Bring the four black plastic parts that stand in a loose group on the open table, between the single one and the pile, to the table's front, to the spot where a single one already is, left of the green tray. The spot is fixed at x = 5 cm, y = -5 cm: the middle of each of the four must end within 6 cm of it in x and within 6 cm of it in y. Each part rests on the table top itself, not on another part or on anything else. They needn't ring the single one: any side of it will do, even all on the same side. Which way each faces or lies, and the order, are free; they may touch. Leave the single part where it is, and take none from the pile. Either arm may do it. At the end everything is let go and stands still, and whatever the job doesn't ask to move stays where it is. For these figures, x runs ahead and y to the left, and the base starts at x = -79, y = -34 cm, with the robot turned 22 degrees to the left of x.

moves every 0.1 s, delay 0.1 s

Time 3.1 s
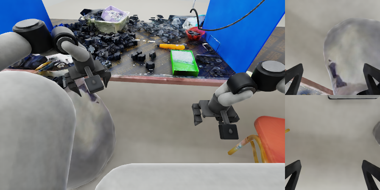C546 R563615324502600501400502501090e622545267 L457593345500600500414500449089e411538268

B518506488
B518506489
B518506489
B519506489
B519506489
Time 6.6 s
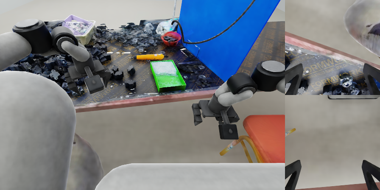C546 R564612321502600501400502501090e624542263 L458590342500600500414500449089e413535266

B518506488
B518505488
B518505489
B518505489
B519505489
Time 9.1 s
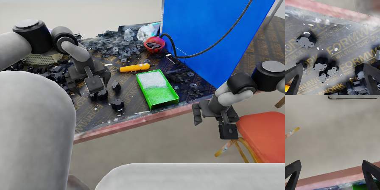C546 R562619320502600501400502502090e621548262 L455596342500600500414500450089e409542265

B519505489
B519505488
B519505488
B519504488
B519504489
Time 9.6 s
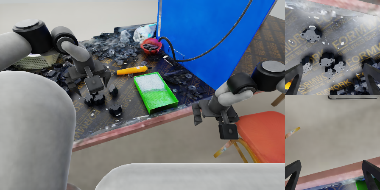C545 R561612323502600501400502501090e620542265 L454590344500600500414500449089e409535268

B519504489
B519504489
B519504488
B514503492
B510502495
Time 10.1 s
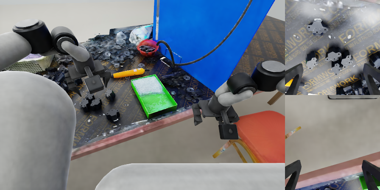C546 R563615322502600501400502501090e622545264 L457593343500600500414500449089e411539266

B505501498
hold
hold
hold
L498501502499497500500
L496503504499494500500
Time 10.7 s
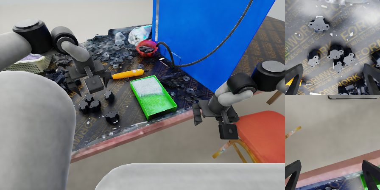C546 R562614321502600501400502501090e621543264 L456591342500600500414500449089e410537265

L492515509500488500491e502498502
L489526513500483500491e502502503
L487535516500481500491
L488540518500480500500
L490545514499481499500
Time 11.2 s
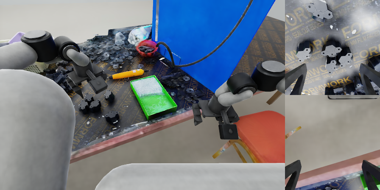C546 R562614321502600501400502501090e621543264 L450601348498600501430500429077e411540267

L493547511498482498500e507521508
L495534509499487498500e506512507
L496520508501491499500
L499504509502496500500
L500503503
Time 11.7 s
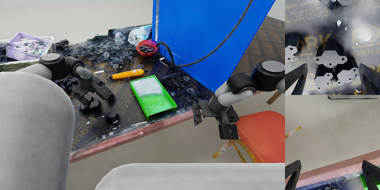C546 R562614321502600501400502501090e621543264 L446618353500600499448499414076e413548269

hold
hold
hold
L499509500
L499518500
L501524499
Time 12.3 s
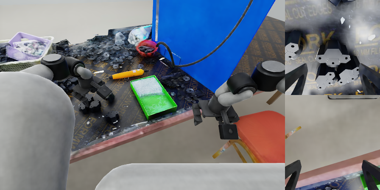C546 R562614321502600501400502501090e621543264 L445619354499600500450500414076e414550270

L504528497
L504521498
L503512499
L502504500501500499493e500495502
L502502499501500499493e500493501
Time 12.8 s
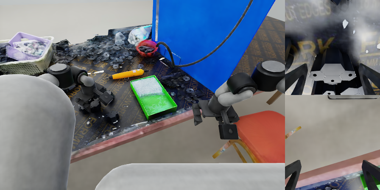C546 R562614321502600501400502501090e621543264 L446629354499600499450499414074e415555271

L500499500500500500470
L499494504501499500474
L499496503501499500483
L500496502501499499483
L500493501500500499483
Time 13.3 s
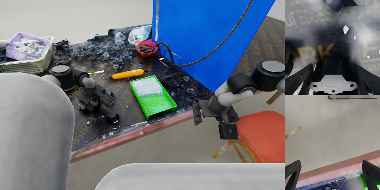C546 R562614321502600501400502501090e621543264 L447630353500600499449499414060e415553271

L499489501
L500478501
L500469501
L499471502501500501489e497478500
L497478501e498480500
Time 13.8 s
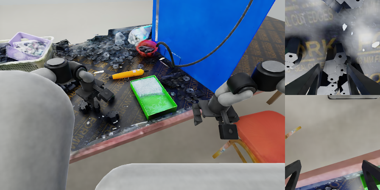C546 R562614321502600501400502501090e621543264 L447621354501600500449501414040e414550271

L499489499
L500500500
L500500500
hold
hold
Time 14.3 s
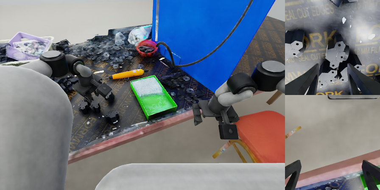C546 R562614321502600501400502501090e621543264 L446617355500600501450501414041e414545271

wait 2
L501501496500507500505
L501502493500513500505
L501505492500516500508
L498507493500516501505
L498506495500509501500
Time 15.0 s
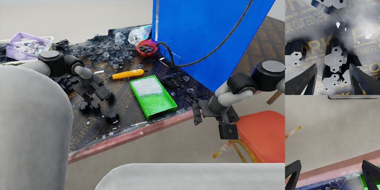C546 R562614321502600501400502501090e621543264 L448617352500600500432500426050e414545271

L500504498
L500503499
L500502500
L500502500
L500502500
L500502499
hold
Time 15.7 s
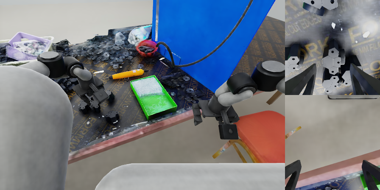C546 R562614321502600501400502501090e621543264 L447618351500600500431500428050e414545271

hold
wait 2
L499503500
L498506501
L499514500
L500519500
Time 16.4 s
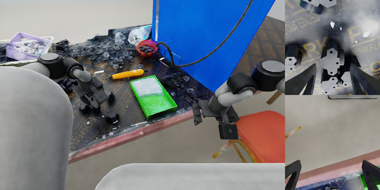C546 R562614321502600501400502501090e621543264 L445620352499600501432500427050e414546271

L502521499
L504520499
L503514499
L504509498
L503504499
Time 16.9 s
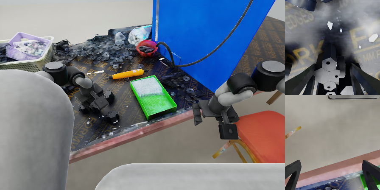C546 R562614321502600501400502501090e621543264 L445628352499600500432500427050e415550271

L502503500
L502501499500501499473
L503500499500501499473
L502500499500501499483
L503499499500501499483
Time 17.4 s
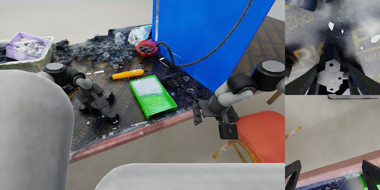C546 R562614321502600501400502501090e621543264 L445628352499600501432500427040e415550271

L503495499499501499483
L503491499
L503480499
L501469500
L500469502
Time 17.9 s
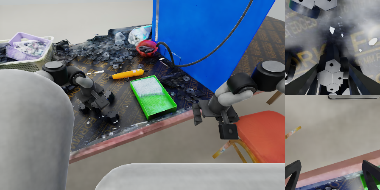C546 R562614321502600501400502501090e621543264 L447625351501600500431501427040e414549271

L499475502
L499486500
L499493501
L500496501
L500496501
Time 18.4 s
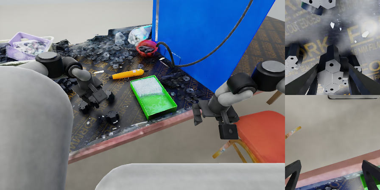C546 R562614321502600501400502501090e621543264 L447618351501600500431501428040e413544270

L500496501
L500496501
L500497501
L500498501
hold
hold
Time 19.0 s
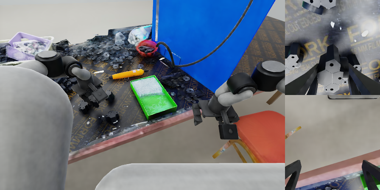C546 R562614321502600501400502501090e621543264 L447617351501600500431501428040e413544270

L505493499501497500490
L510488498501494500490
L517495497500491500490
L520508495499488501490
L522522493499488500490
L522530493499489500490
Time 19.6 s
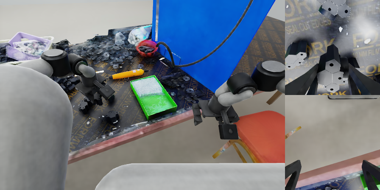C546 R562614321502600501400502501090e621543264 L452615351499600502444501417040e413543270

L515532494499493499490
L510528497
L504518500
L501513499e502502503
L502508499500499500507e502498502
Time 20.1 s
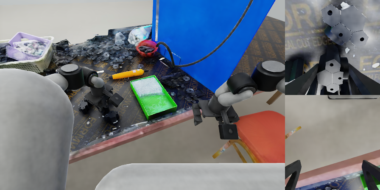C546 R562614321502600501400502501090e621543264 L457627349500600500451500413040e415550271

L501504500
L501499504501500500519
L501500502501500500519
L501501501501500500513
hold
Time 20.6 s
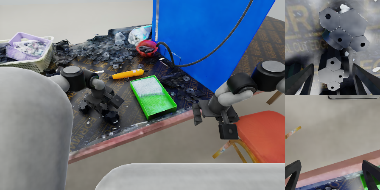C546 R562614321502600501400502501090e621543264 L457628349500600499451499413057e416550272

hold
hold
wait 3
L500491499
L501482499
L501471502500498500500
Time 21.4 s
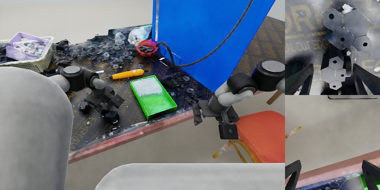C546 R562614321502600501400502501090e621543264 L458626350500600501451501413058e416550272

L496466504499496501500
L496475518500484500507
L498486529500473500507
L502498535499467499512
L507503537499466499509e528514534
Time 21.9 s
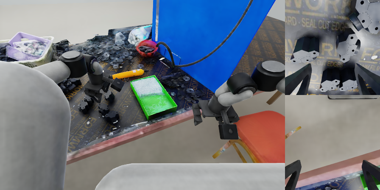C546 R562614321502600501400502501090e621543264 L456616358499600501479501402065e418548276

L506504532500473499512e526507530
L507503526501481500508
L505501515501490500505
L503500505
hold
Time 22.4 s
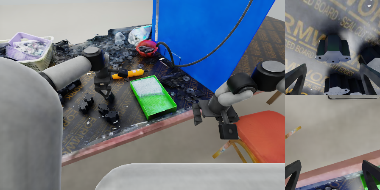C546 R562614321502600501400502501090e621543264 L458619370500600500515501401079e427553287

hold
L499498500
hold
hold
hold
L501508499500501499500
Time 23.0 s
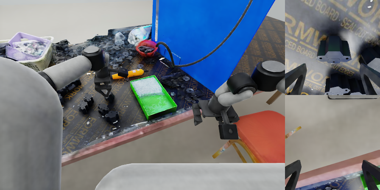C546 R562614321502600501400502501090e621543264 L458618370500600501515501401079e428553287

L502517499
L501525499
L502529498e506508502
L503521499e505503503
L504512499
L504502503501502500490
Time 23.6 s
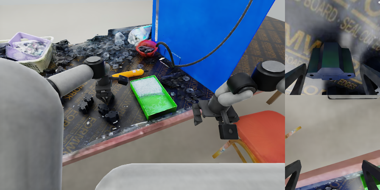C546 R562614321502600501400502501090e621543264 L457629368499600499515499401079e429556287

L502499503501502500490
L501499502500501500494
L501499502
L502499501
L502499501
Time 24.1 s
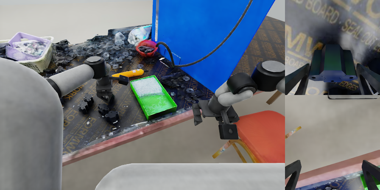C546 R562614321502600501400502501090e621543264 L457629369500600500515500401068e429556288

L502499501501501499474
L501499501501501500474
L500499500500500500483
L500499500500500500483
L499495500500500500483
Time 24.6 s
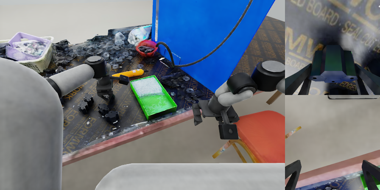C546 R562614321502600501400502501090e621543264 L458629369500600500514500401060e429555288

L499490500
L500478501e496482501
L500470500e495476501
L497470502
L497476501
L498489499
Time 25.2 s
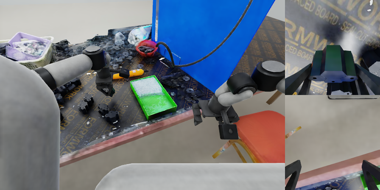C546 R562614321502600501400502501090e621543264 L459618370500600501512501401060e428549288

L498496498
L498499498
L498500498
L499499498
L499499498
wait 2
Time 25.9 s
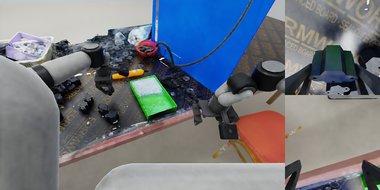C546 R562614321502600501400502501090e621543264 L459617370500600501513501401060e427548288

hold
L504494493500505500490
L508489485500509500490
L516490471500519500490
L520495461500526500490
L524500452500531500490
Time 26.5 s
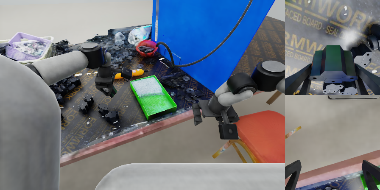C546 R562614321502600501400502501090e621543264 L464613361501600500494500400060e423544284

L524501450500532501490e485479478
L523502452500530501490e489481481
L521499459502528500490
L514504474503521500490
L510514480502515500490
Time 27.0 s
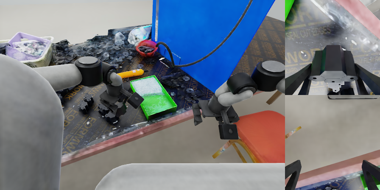C546 R562614321502600501400502501090e621543264 L477614338501600499445500417060e417537274

L505524491501507500490
L503529495
L501528500
L504526499
L505518499
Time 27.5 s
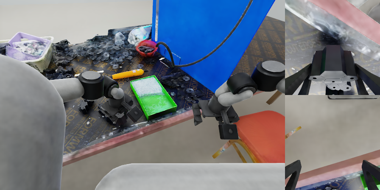C546 R562614321502600501400502501090e621543264 L477624334499600500439500421060e417540274

L504513499
L503507500500501499507
L502505500
L503503500500501499519
L503502500500501499519
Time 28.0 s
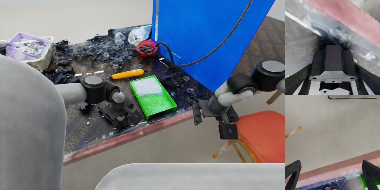C546 R562614321502600501400502501090e621543264 L477628334499600500438499421063e418543274

L503502500500501499513
L503502500
L502502500
hold
hold
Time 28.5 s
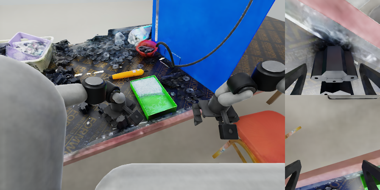C546 R562614321502600501400502501090e621543264 L478628334500600499438500422078e418542274

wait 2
L500491500
L500482500
L491470504501503500500
L478462510501506501500
L457471517501512502493
L445484520501516502493
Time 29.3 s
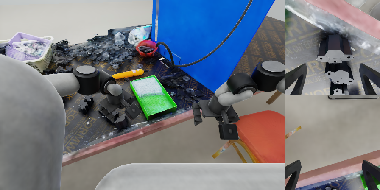C546 R562614321502600501400502501090e621543264 L476618336502600500430502428076e416537272

L432495522500518502488
L432498523500520501493
L436501523500519501489
L441505520499518501493
L463509515499515499500
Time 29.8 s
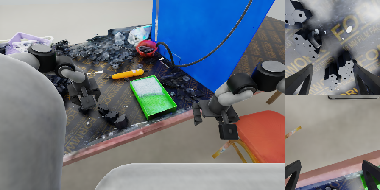C546 R562614321502600501400502501090e621543264 L441615347499600501410499456058e415534271

L477511511500510499500e505522512
L494508504500505499500e502515506
L500505500
hold
hold
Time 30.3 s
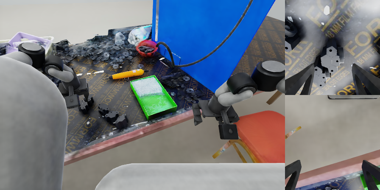C546 R562614321502600501400502501090e621543264 L433618351500600500406500467056e416541276

hold
L501508501500497500500
L501516501500494500500
L501524499499496500500
L501526498
L501519499
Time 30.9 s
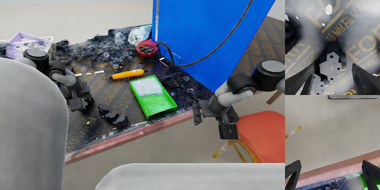C546 R562614321502600501400502501090e621543264 L433624351500600500407500463056e417543276

L500510500
L499502503501499500493
L499499503501499500493
L499500502
hold
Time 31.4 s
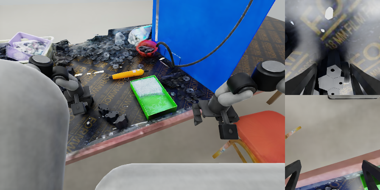C546 R562614321502600501400502501090e621543264 L433629350500600499407500463048e417546276

hold
L498499501
L499499501501500500474
L499498500501500500474
L499499500500500500483
L501499500500500500483
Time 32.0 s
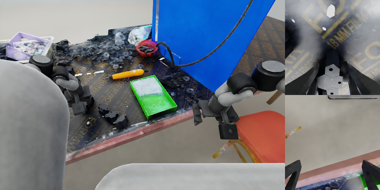C546 R562614321502600501400502501090e621543264 L434629351500600500407501462040e417546276

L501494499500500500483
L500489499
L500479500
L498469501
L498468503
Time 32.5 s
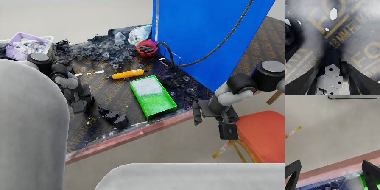C546 R562614321502600501400502501090e621543264 L435625350502600500408502462040e417544276

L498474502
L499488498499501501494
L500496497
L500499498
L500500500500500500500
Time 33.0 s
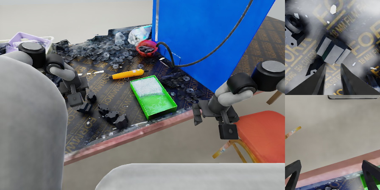C546 R562614321502600501400502501090e621543264 L434617351501600501408501462021e416539275

hold
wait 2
L500499499500494500513
L500499499499488500513
L500499498499477501519
L499498498499468501513
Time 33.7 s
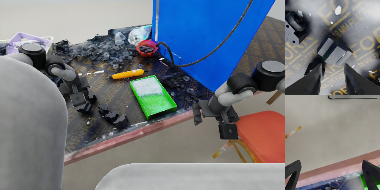C546 R562614321502600501400502501090e621543264 L435618351501600500414501449035e416538274

L498496498500462501519
L496496498500459501513
L498498496500461501508
L499498497499464500500
L500500498499474500500
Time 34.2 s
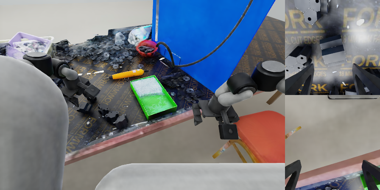C546 R562614321502600501400502501090e621543264 L434618351500600500472500404057e414533268

L501501499500483500500
L503501499500492500500
L503500500
L502499501
L502499500
